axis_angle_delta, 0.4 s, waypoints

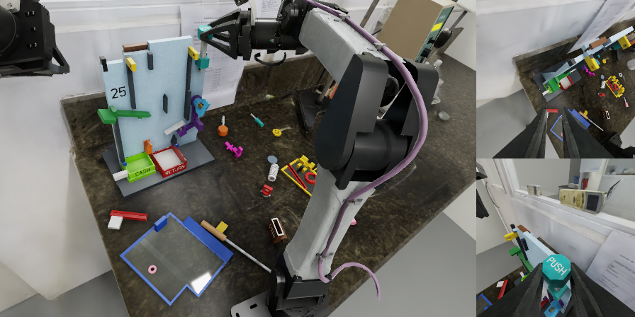R 466 -214 348, 53 82 -24, 84 -54 0, 30. L 384 57 341, 46 -43 -78, -32 -90 30, 17. Camera -34 6 597, 54 -41 -74, -41 -89 20

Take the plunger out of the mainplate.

right position: 0.2 -0.1 0.7; rotation: -0.11 0.85 -0.52 1.3; gripper: 2.7
left position: 0.0 0.1 0.0; rotation: 0.82 -0.55 -0.15 0.4; gripper: 1.6
